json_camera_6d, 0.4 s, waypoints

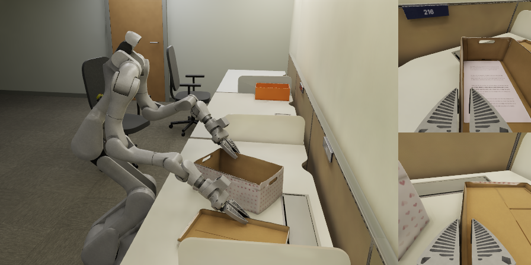R 200 375 1549, 78 62 -11, -38 32 -87, 25. L 200 121 1914, 60 75 -27, -64 25 -73, 25. Base. Camera 912, 0 -94 -34
{"right": {"position": [0.200, 0.375, 1.549], "rotation": [0.503, -0.716, -0.484, -0.376, 0.323, -0.869], "gripper": 0.025}, "left": {"position": [0.200, 0.121, 1.914], "rotation": [0.479, -0.607, -0.634, -0.639, 0.254, -0.726], "gripper": 0.025}, "base": [0.000, 0.000, 0.000]}

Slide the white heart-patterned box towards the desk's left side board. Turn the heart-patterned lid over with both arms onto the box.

{"right": {"position": [0.202, 0.373, 1.550], "rotation": [0.502, -0.718, -0.481, -0.375, 0.321, -0.870], "gripper": 0.000}, "left": {"position": [0.202, 0.121, 1.919], "rotation": [0.480, -0.604, -0.636, -0.631, 0.265, -0.729], "gripper": 0.001}, "base": [0.000, 0.000, 0.000]}
